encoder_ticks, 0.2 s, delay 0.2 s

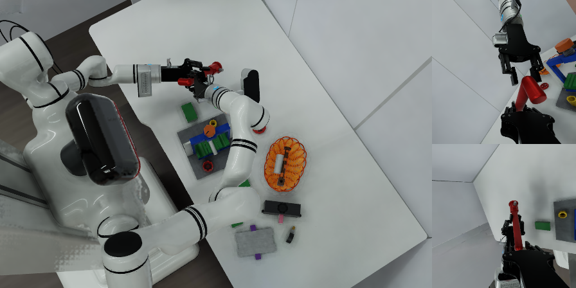R joints 71 112 -115 -49 -86 -65 -129, 326 161 201, -14 71 -69, -29 -70 -65, 36. L joints 16 -120 94 61 42 49 4, 385 196 137, 90 -42 -13, -38 -59 -71, 22. Camera 144 -314 1347, 13 24 -96, 87 -49 -1
2854,3322,740,1491,1069,1314,584,36,2226,677,3120,2739,2520,2609,2099,22

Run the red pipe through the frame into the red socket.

2861,3338,738,1513,1066,1324,573,36,2226,677,3120,2739,2520,2609,2099,0
